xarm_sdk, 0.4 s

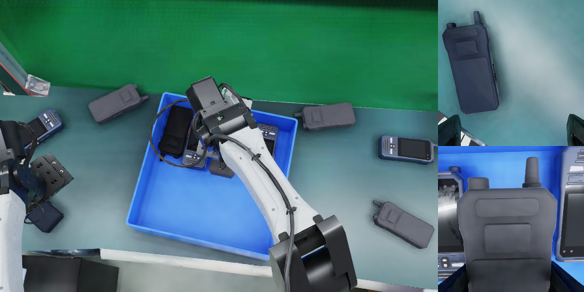R 383 -22 84, 20 -3 -98, -18 -98 0, 54. L 270 333 118, 18 15 -97, 72 -69 2, 79. Camera 99 -20 949, 32 2 -95, 5 -100 0
right.set_servo_cartesian([383.3, -22.1, 84.4, -179.9, -11.6, -10.5])
right.set_gripper_position(467)
left.set_servo_cartesian([270.2, 333.5, 117.9, 178.7, -13.5, 46.8])
left.set_gripper_position(682)

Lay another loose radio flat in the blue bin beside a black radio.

right.set_servo_cartesian([382.7, -24.3, 76.5, -180.6, -10.9, -9.8])
right.set_gripper_position(326)
left.set_servo_cartesian([241.0, 378.6, 84.2, 180.0, -11.8, 54.3])
left.set_gripper_position(688)
